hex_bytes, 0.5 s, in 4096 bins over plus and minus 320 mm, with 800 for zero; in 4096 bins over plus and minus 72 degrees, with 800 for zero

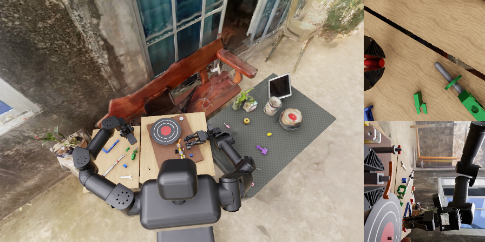R 5 1186 490, -94 0 -33, -33 0 94, 23. L -411 1245 566, -7 99 12, -82 1 -58, 14. Camera 1300, -2 87 49, 100 2 0

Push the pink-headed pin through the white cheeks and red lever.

7ED89974481F6B9949C018098028067FB806805FFF
